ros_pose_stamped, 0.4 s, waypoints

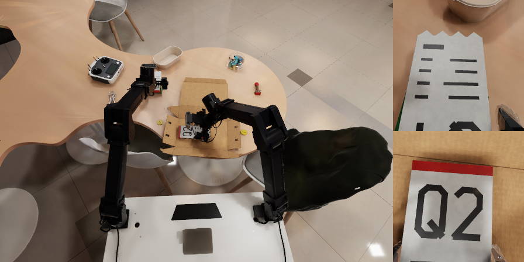R 381 -12 23, 3 56 -83, 100 -6 0, 70. L 674 201 63, 78 -2 -63, -2 -100 0, 87. Camera -145 12 875, 53 -3 -85, -5 -100 1
right_pose: {position: {x: 0.3808, y: -0.0117, z: 0.0228}, orientation: {x: -0.696, y: -0.656, z: -0.211, w: 0.202}}
right_gripper: {position: 0.0696}
left_pose: {position: {x: 0.6744, y: 0.2011, z: 0.0633}, orientation: {x: 0.903, y: -0.008, z: 0.430, w: 0.005}}
left_gripper: {position: 0.0875}

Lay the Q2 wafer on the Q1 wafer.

right_pose: {position: {x: 0.3836, y: -0.0143, z: 0.0210}, orientation: {x: -0.699, y: -0.654, z: -0.213, w: 0.193}}
right_gripper: {position: 0.0877}
left_pose: {position: {x: 0.6744, y: 0.2011, z: 0.0631}, orientation: {x: 0.903, y: -0.009, z: 0.430, w: 0.005}}
left_gripper: {position: 0.0878}
